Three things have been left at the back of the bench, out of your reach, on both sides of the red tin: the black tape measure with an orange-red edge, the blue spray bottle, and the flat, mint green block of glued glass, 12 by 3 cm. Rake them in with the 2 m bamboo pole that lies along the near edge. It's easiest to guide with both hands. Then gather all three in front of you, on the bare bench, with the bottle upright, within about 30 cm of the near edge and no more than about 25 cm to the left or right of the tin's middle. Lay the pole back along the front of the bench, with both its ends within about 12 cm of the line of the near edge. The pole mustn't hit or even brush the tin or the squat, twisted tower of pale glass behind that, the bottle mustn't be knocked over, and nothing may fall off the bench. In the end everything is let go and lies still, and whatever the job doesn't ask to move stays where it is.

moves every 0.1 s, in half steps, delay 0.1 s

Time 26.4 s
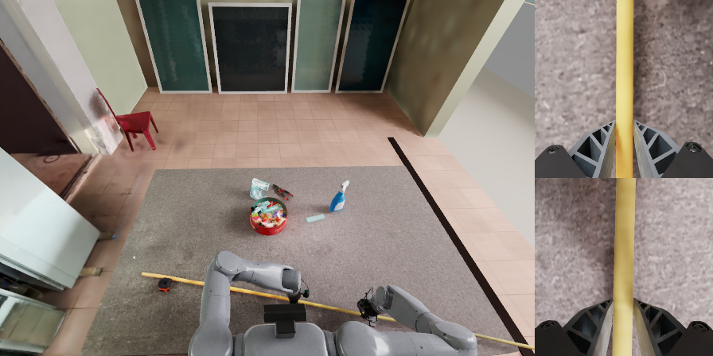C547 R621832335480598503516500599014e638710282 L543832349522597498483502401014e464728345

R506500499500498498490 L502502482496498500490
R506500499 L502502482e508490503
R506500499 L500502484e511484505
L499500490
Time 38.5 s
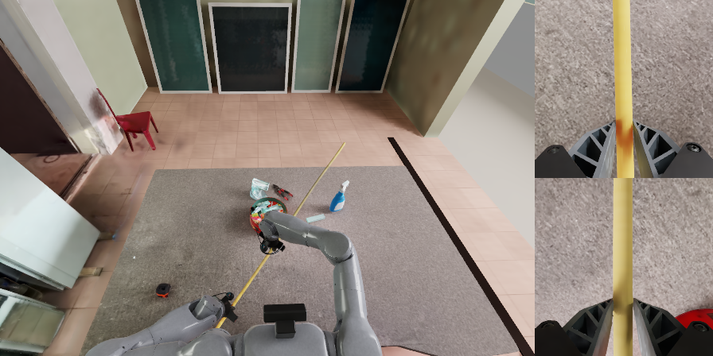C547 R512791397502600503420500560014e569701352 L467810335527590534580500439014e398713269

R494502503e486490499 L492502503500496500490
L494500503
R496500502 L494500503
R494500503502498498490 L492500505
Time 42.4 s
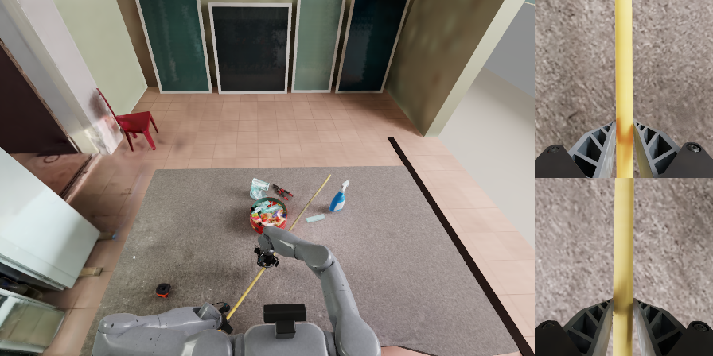C547 R503824388490599487418499557014e558723350 L458827324514597520582500442014e398709287

R495530490494500503490 L495516490494502503490
R497520494 L495510494
R497518494 L495510494
R497524492496502502490 L495514494496500502490
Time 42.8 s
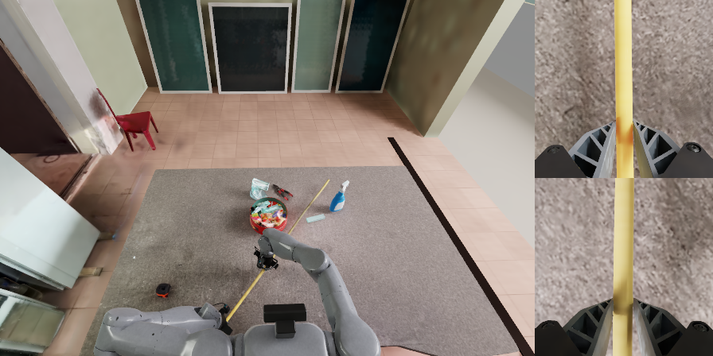C547 R502829387489598484418500557014e555728348 L457830322513597518581500442014e399709290

R497526492 L495516494
R499520494 L496514498498504502490
R500516496498504502490 L494512501
R504510496 L492506505498506502490
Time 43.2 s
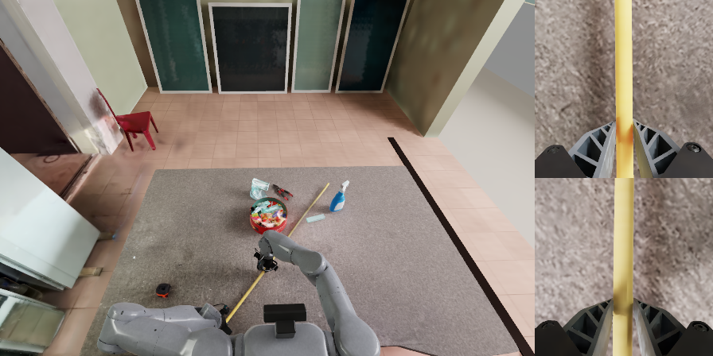C547 R502833386487598483418500558014e554731347 L456833322512598516581500441014e400710294

R504506496500506500490 L493502507498506500490
R506502497500508500490 L491500509500506500490
R504498498500506500490 L491500509502506500490
R504498498498506500490 L491500509500506500490
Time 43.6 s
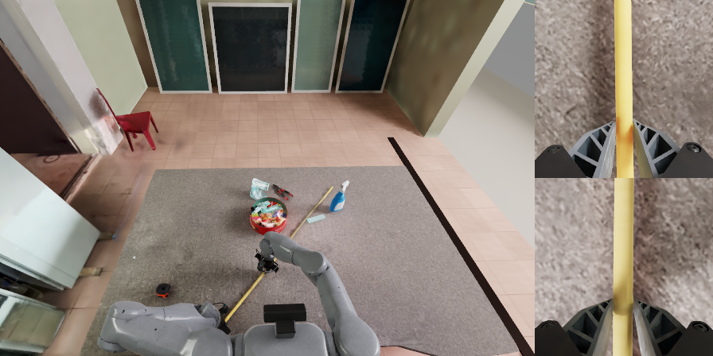C547 R503834385487598484421500562014e555731347 L454833323513598516578500438014e400709295

R504498498498506502490 L489500509500506500490
R504498496500508502490 L487500509500506502490
R504498496500506500490 L489500507500506502490
R504498496498506500490 L489500509500508500490
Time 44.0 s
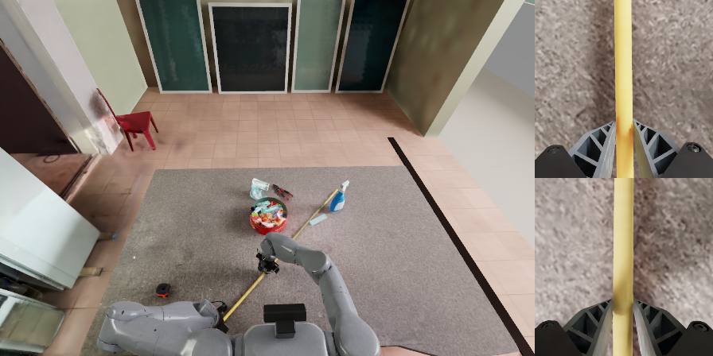C547 R504834385486598484424499565014e558730348 L453833325513598515576500435014e400709294

R504498496498506500490 L489500509500508500490
R504498496500508502490 L489500509500506500490
R504498496500508502490 L487500509500506502490
R504498496500508500490 L487500511500508502490
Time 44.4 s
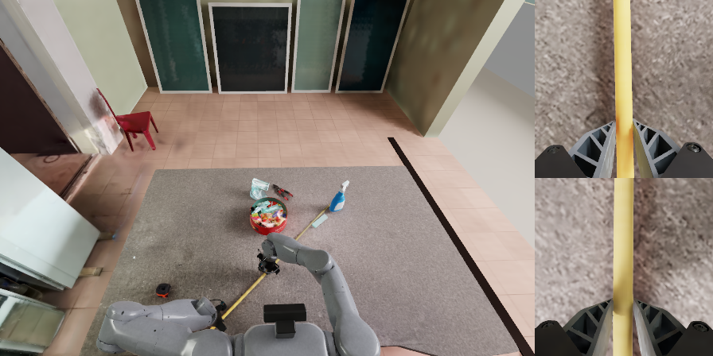C547 R505834384485598485427499568014e560730348 L451833327514598514572500431014e400708294

R503498494500508500490 L485500514500508500490
R505498493498510500490 L484500516500510500490e500500496
R507498493498510500490 L484500520500510502490
R507498491498512500490 L482500522500510502490
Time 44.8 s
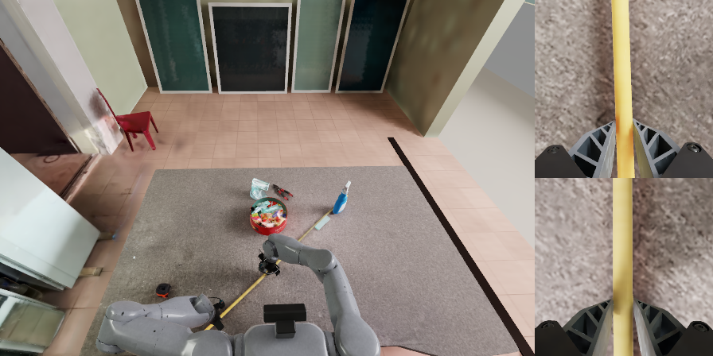C547 R505834384484598486432499573015e563729349 L448833329516598513567499426014e400707294

R509500489498512500490 L480500522502512502490
R509500489498512500490 L478500524502512502490
R509500487498510500490 L480500522502512502490
R509500487498510500490 L480500522502512502490
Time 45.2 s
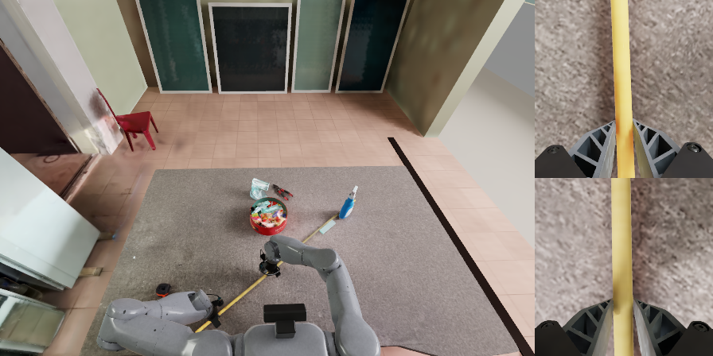C547 R506834383483598487437499578015e567729349 L446833332517598511562499421014e400707295

R508500485498510500490 L482500522502510502490
R508500481498512500490 L482500518502510502490
R508500477498512500490 L481500514500512502490
R507502471498510500490 L483500508500510502490
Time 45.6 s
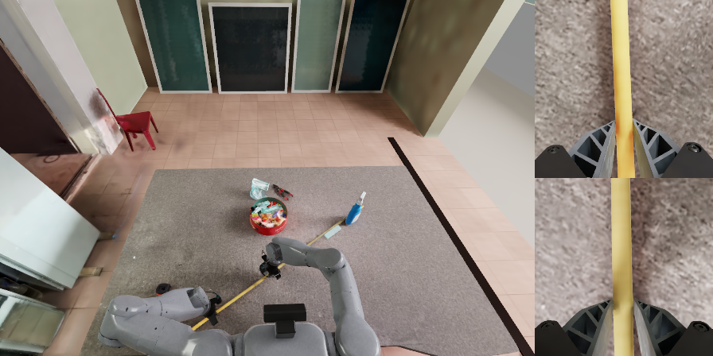C547 R507834380482598489444499583015e571728349 L443833334518598510556498417014e400706297

R507500467498510500490 L483498506502510504490e497502486
R506500463498508500490 L484498502502510502490e494504483
R506500463496508500490 L486500499502508502490
R505500473496506500490 L488500503
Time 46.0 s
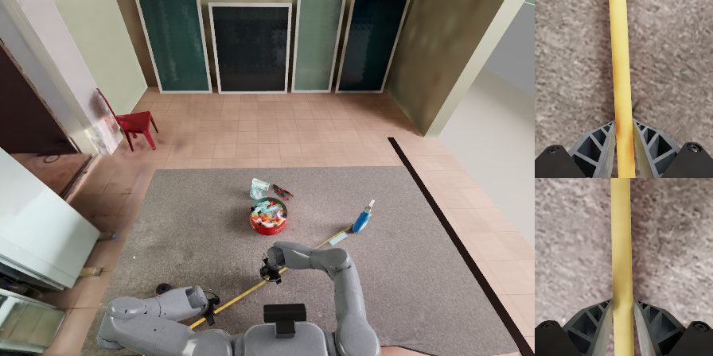C547 R508834376481598491450498586015e576727349 L441833334518598509549499413014e400706296

R505502473496506500490 L486500503502506502490
R505502467498508500490 L486500501502508502490
R503502472498506498490 L488500501
R505502469496506498490 L488498501500506502490
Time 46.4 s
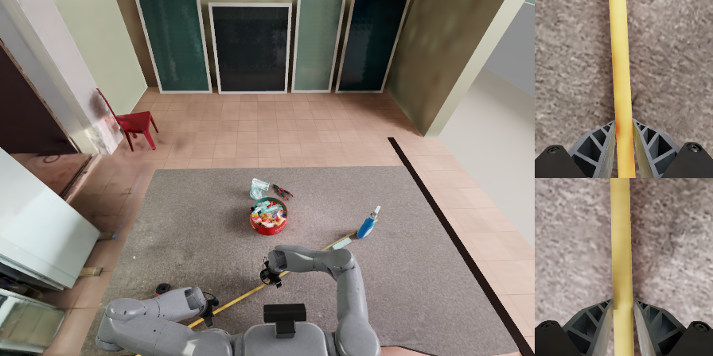C547 R509834371480598492454498589015e580727348 L440833333518598508545499411014e400705295

R504502465496508500490 L486498501500508500490
R503502472496506500490 L488500503
R503504470496506500490 L488500503502506502490
R502502464498508500490 L486500503502508502490
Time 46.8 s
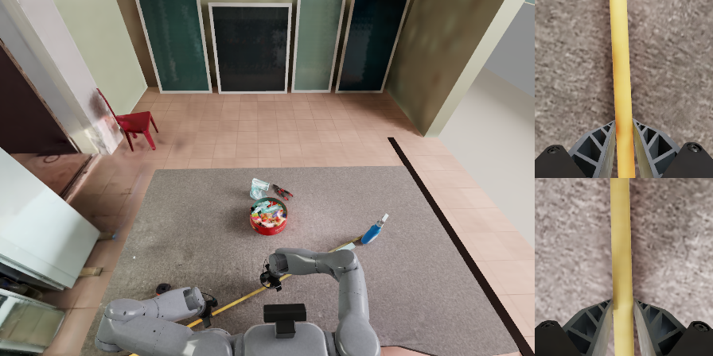C547 R509834368480598493458498591015e582728347 L439833332519598507541498409014e400705294

R505502467496506500490 L488500503502506502490
R503502468496506500490 L488498503502506502490
R502502464496508500490 L486498503502508502490
R505504467496506498490 L490500503502506502490
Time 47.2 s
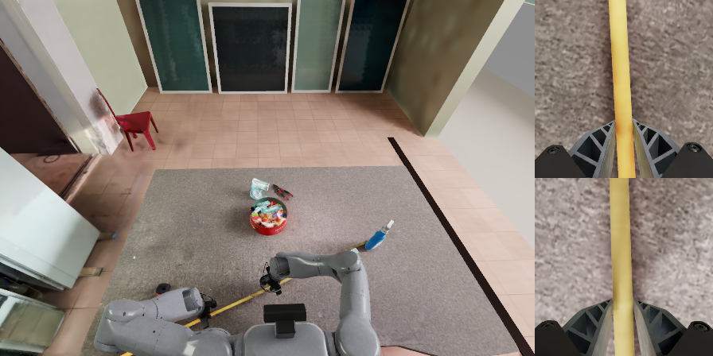C547 R510834364479598494462498593015e585728346 L437833332519598506537499407014e400705294

R503502470496504500490 L490500505502506502490
R503502468496506500490 L488498505502506502490
R502502466496506500490 L488498503502506502490
R503502468496506500490 L488498505502506502490
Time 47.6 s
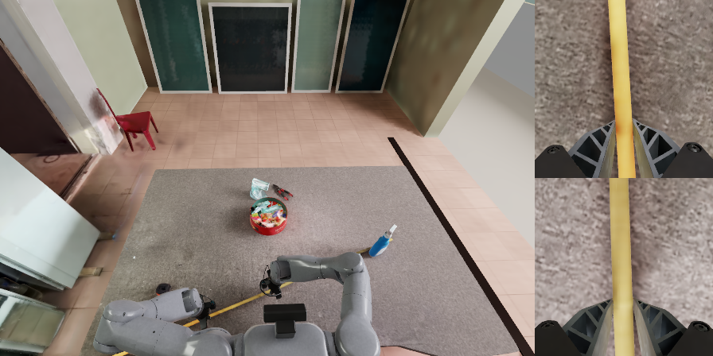C547 R510834360479598495466497594015e587730345 L437833331520598506533499406014e399704293

R503502470496506498490 L490500505
R501502470496504498490 L491500507502506502490
R501502472496504500490 L490498505502506502490
R501502476 L491498507
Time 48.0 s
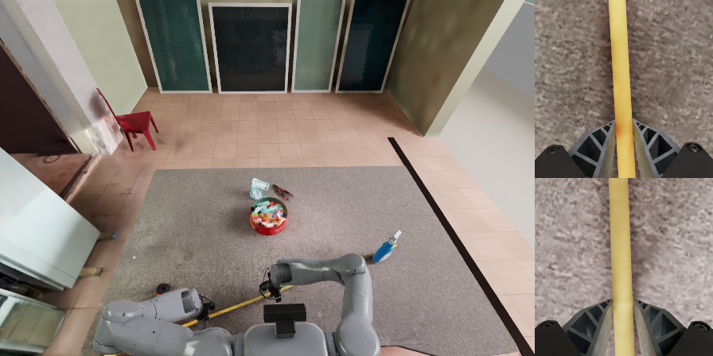C547 R510834357479598496470497595015e589731344 L436833330520598505530499404014e399704293

R501502476 L493498507
R501502476496502500490 L493500507502504502490
R501502474496504500490 L491500507
R501502474494504499490 L491498507
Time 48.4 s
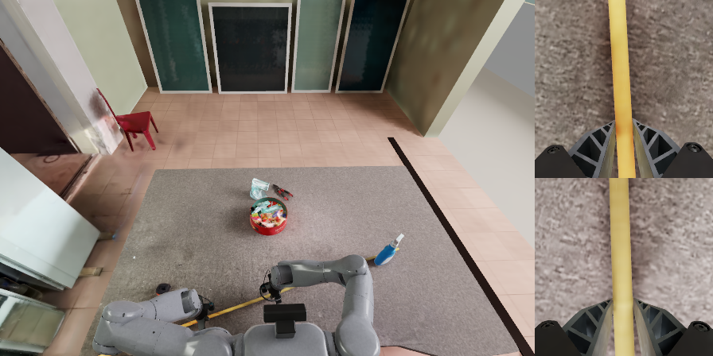C547 R510834355478598497471497596015e590731344 L436833330520598505528499404014e399704293

R499502474494502499490 L491498507500504502490
R499502476496502500490 L493498509
R500502478 L493500507e497504492
R501502476496502500490 L493500507502504502490e497504490
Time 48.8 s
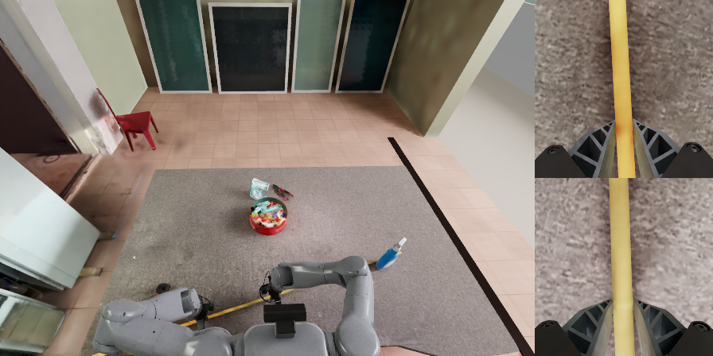C547 R510834354479598497473497596015e591732343 L435833330520598504526498403014e399704293

R499502476 L493498507
R499502474494504499490 L492498505502504502490
R501502474494504499490 L493498507
R501502476e498492504 L494500505
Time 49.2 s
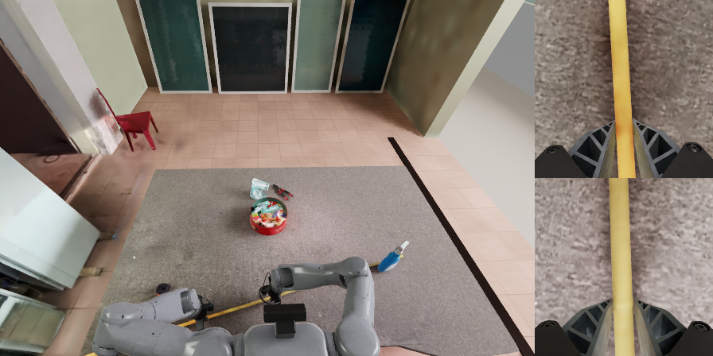C547 R510834352479598497475497597015e591733343 L435833330520598504524499403014e399704292

R502502478e498490504 L494500505
R502500480 L494500505502504500490
R500500480 L494500505
R500500482 L495498507
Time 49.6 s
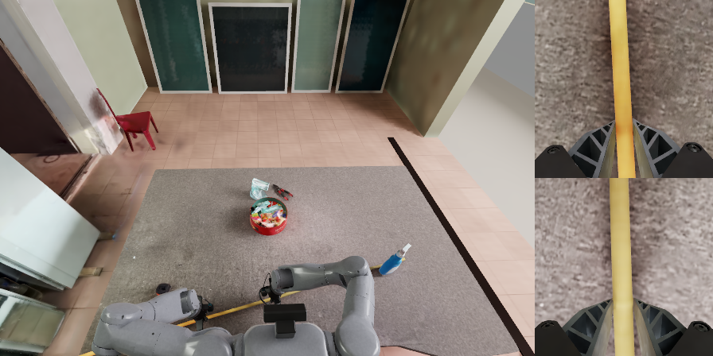C547 R510834351479598497476498597015e591732343 L434833330520598504523499403014e399704292

R500500484 L497498506
R500500484 L496498504
R500500484 L496500504
R500502484 L496500504
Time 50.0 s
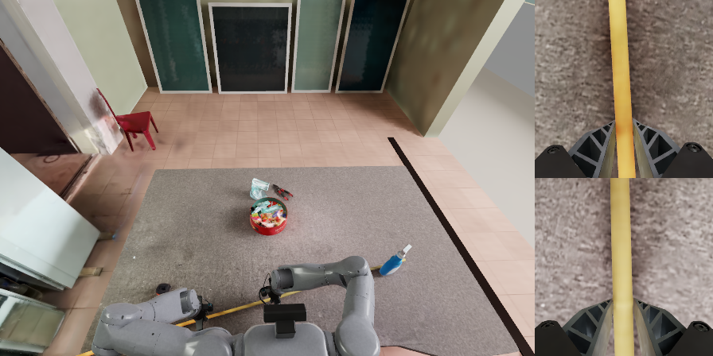C547 R510834351479598497476498597015e591732343 L434833330520598504522499403014e399704291

R500502484 L496500504
R500502484 L496500502
R500500484 L498500502
R501500486 L498500500500498502490
R499500490496496500490 L500498496500496502490
R497498494496494500490 L499498494500492500490
R498498500498492498490 L503498490500490500490
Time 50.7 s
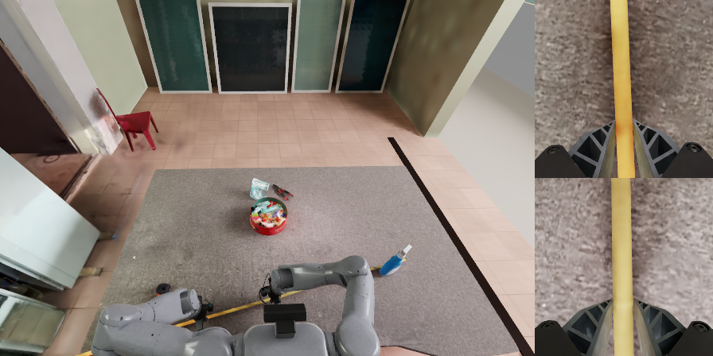C547 R510834351478598496475499597015e591731343 L434833330519598505524500403014e399705290

R497498506500490498490 L506498485500490500490
R497490510500488498490e482474516 L508492483500490498490
R495480511500490498490e484468516 L508486483500490496490
R497460512502492496490 L509472489501492494490
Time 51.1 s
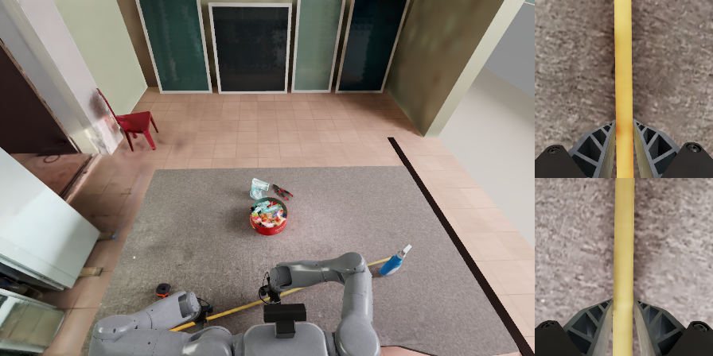C547 R509832351479598493468500595014e588728345 L434832327519598506530500405014e398708281

R499444512504494496490 L510460495503490492490e518560382
R499422508503498494490 L508442497503492492490
R500406502503500494490 L506430497503498492490
R498396502503498494490 L504424500503498492490
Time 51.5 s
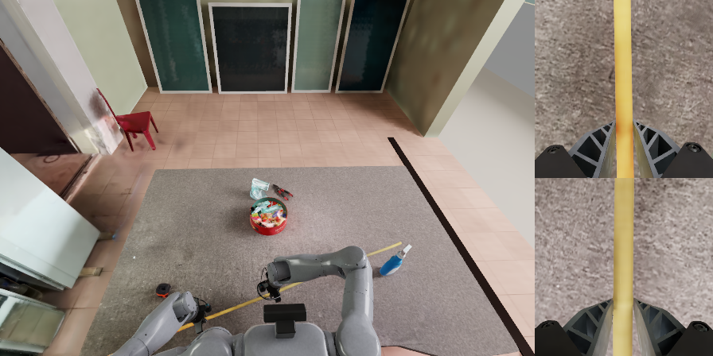C547 R510820353484599494465500594014e588719348 L435822326523597508534499406014e401718259

R496394500503498494490 L502422498503498492490
R496392502505500493490 L500422502505500491490
R496392500505500493490e494410501 L502422502505500491490e514486464
R498402498504500496490e492408497 L502428504503502494490e508482477
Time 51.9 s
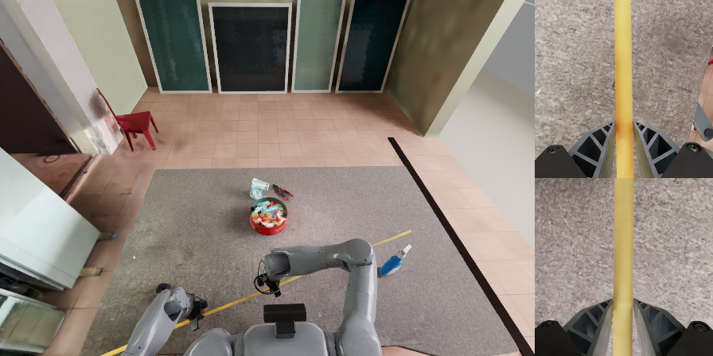C547 R510800353490599496465501594014e588707348 L435806326529595510534499406014e404719248

R500410496506500495490 L500434504503504494490
R503432488504506496490 L499450510504510496490
R502450484502512496490 L496464517502514496490
R503472476500516498490e491436487 L494480523500518498490
